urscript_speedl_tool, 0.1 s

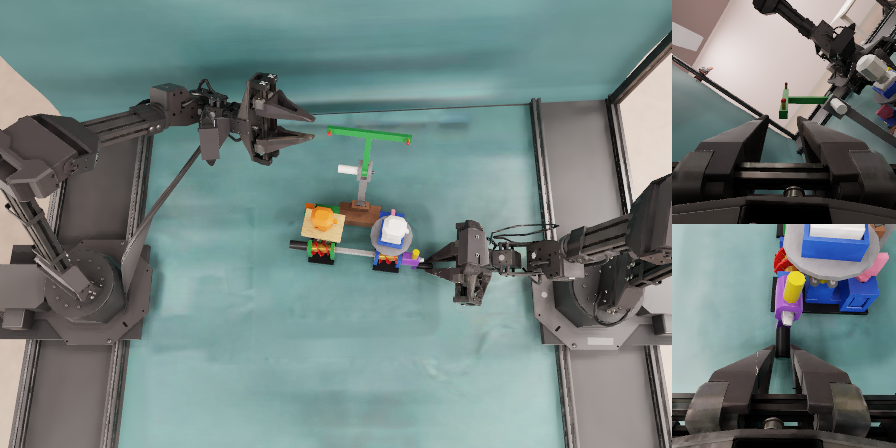R 171 1011 211, -79 61 7, 10 2 99, 14. L -60 799 402, 94 -15 -30, -6 82 -57, 28. Camera 1039, -1 96 28, 100 1 0

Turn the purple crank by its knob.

speedl(in_tool([0.001, -0.010, -0.015, 0.01, 0.03, -0.12]), a=5) # right
rq_move(255) # right
speedl(in_tool([0.000, 0.000, 0.000, 0.00, 0.00, 0.00]), a=5) # left
rq_move(151) # left
